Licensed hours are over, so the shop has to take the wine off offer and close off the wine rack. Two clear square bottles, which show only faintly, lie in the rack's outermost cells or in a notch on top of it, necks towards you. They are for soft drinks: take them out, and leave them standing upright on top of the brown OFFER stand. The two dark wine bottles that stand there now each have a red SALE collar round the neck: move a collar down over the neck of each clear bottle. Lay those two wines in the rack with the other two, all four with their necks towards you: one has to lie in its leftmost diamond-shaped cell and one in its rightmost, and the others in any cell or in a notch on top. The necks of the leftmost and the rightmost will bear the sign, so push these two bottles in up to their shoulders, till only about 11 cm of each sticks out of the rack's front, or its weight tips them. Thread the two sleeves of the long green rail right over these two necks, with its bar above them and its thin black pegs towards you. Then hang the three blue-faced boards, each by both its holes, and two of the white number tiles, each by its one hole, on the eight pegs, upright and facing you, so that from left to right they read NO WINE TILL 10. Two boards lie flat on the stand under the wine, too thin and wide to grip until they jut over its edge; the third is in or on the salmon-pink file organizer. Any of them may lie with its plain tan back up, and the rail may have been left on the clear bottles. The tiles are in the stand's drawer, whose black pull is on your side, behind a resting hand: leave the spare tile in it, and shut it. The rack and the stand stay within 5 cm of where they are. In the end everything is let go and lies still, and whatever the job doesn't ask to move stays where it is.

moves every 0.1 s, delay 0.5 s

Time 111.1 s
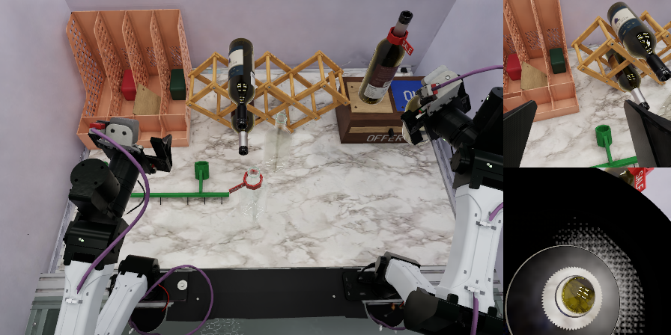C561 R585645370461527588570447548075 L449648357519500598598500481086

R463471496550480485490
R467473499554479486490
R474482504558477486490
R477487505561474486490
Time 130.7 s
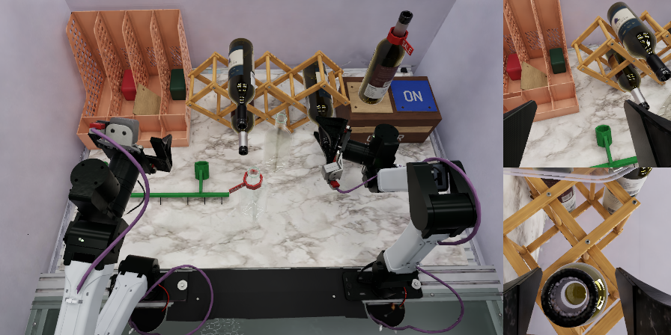C561 R547696393409508541491400499072 L449648357519500598598500481086

R498534492481501501466
R499533492482501501470
R499532492482501501470
R499533492482501501470
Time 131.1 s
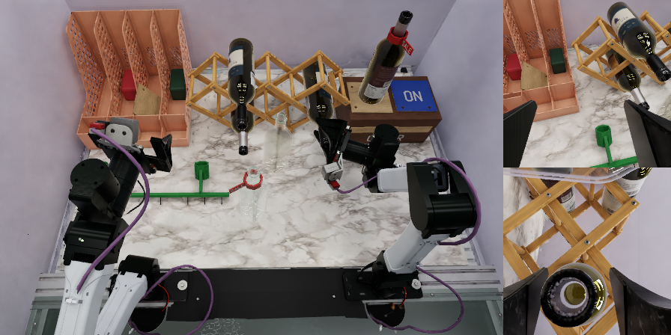C561 R547696393409508541491400499034 L449648357519500598598500481086

R499511501494501500490
R500489509507502499490
R500489516507502499490
R499491522506502499490
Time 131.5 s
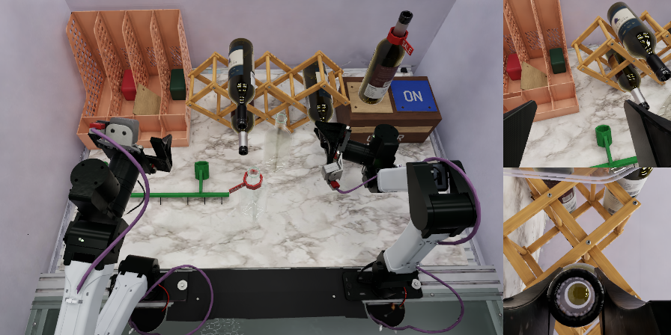C561 R547696393409508541491400499031 L449648357519500598598500481086

R498493524506501499490
R499494523505501499490
R499494517505501499490
R499494511505501499490
R499494506506501499490
R499494503506501499490
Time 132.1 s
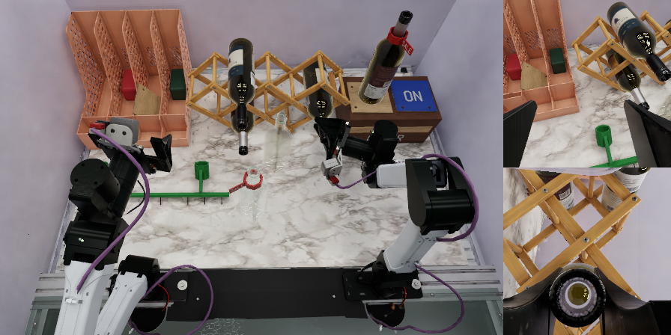C561 R547695398409508541491400498031 L449648357519500598598500481086

R499509500496500500490
R498524496487500501490
R498524496487500501540
R498523496487500501540
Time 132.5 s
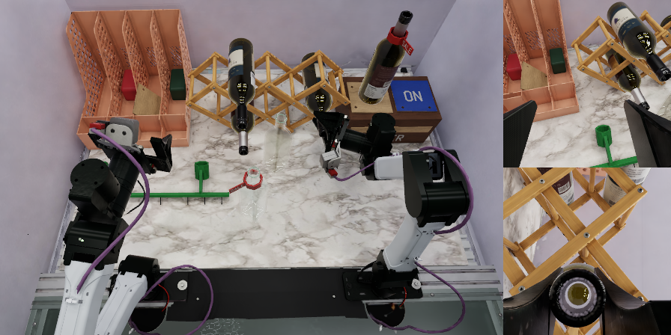C561 R547696402409508541491400499031 L449648357519500598598500481086

R498522496488500501540
R498527495486501500516
R499532494484501500512
R499533494483501500507
R499533494483501500500
